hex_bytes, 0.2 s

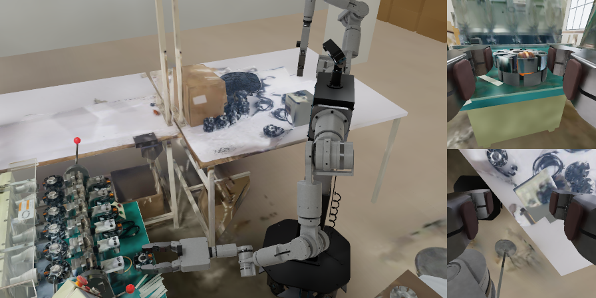R 449 917 2150, -2 100 1, 26 -1 97, 101. L -344 1357 1139, -99 -1 -14, -14 2 99, 100. Base. Head 20 36. Camera 1394, 0 56 83, 100 0 0

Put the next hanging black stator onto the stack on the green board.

80080080080080080000080080080080080080002F800800800800800
